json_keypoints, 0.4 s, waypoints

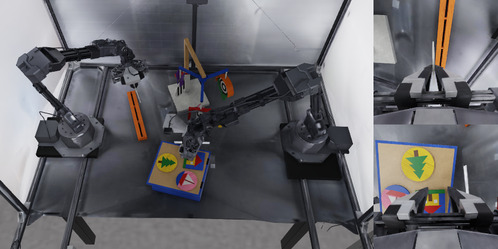R -99 33 125, 6 35 -93, 99 -13 2, 40. L 190 246 138, -1 -11 -99, -37 93 -10, 3. Camera -742 4 1206, 57 1 -82, 3 -100 0
{"right": {"points": [-107.0, -9.3, 237.4, -128.8, 37.0, 124.9, -69.9, 29.0, 126.0]}, "left": {"points": [192.0, 259.1, 257.5, 186.1, 256.7, 137.1, 194.6, 235.1, 139.4]}}

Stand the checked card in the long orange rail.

{"right": {"points": [-111.7, -9.3, 245.7, -134.3, 38.7, 133.9, -74.5, 30.6, 134.6]}, "left": {"points": [225.1, 278.4, 231.1, 216.0, 286.1, 111.3, 221.9, 267.0, 111.3]}}
